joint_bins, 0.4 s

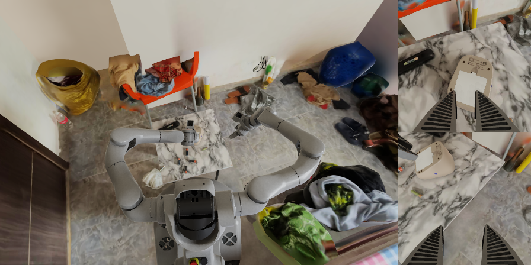R joints 46 -72 -113 -105 60 -46 27, 535 -267 116, 24 30 -92, 80 -60 1, 74. L joints -35 29 113 -108 -135 1 63, 545 5 81, 47 -5 -88, -12 -99 -1, 36. Camera -164 -7 1408, 48 -3 -87, -6 -100 -1

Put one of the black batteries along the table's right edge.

128 128 128 128 128 128 128 158 118 129 151 106 127 98 128 79
